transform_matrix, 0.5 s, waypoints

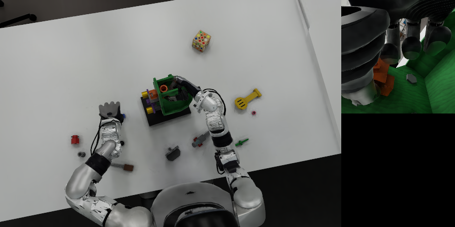R 377 16 174, -11 95 -30, -99 -12 0, 31, tips -9 -78 133, -10 -122 133, 2 -77 89, 16 -82 84, 33 -86 75. L 361 197 54, 0 -7 -100, 100 9 -1, 28, tips -6 76 134, -7 117 133, 3 80 84, 18 83 80, 32 84 73. Camera 136 38 864, 24 -4 -97, -17 -99 0
right matrix: 0.032 -0.993 -0.112 0.377 -0.297 -0.116 0.948 0.016 -0.954 0.003 -0.298 0.174; gripper: 0.031; thumb: -0.009 -0.078 0.133; index: -0.010 -0.122 0.133; middle: 0.002 -0.077 0.089; ring: 0.016 -0.082 0.084; little: 0.033 -0.086 0.075
left matrix: -0.088 0.996 -0.001 0.361 0.993 0.088 -0.074 0.197 -0.074 -0.007 -0.997 0.054; gripper: 0.028; thumb: -0.006 0.076 0.134; index: -0.007 0.117 0.133; middle: 0.003 0.080 0.084; ring: 0.018 0.083 0.080; little: 0.032 0.084 0.073

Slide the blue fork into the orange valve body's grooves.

right gripper: 0.017; thumb: -0.009 -0.077 0.133; index: -0.010 -0.121 0.133
left matrix: -0.062 0.998 -0.016 0.363 0.998 0.062 -0.006 0.192 -0.005 -0.016 -1.000 0.047; gripper: 0.031
